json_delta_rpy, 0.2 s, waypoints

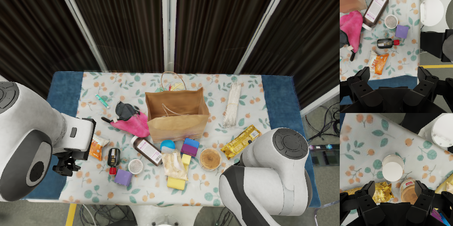R 340 -253 151, 0 1 -100, -47 88 0, 70. L 329 246 301, -2 1 -100, -100 2 2, 85. Camera 217 -27 898, 38 4 -92, 7 -100 -2

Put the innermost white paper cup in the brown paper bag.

{"right": {"position": {"x": -4.8, "y": -10.3, "z": -47.4}, "rotation": {"roll": -0.3, "pitch": -0.1, "yaw": 0.4}}}
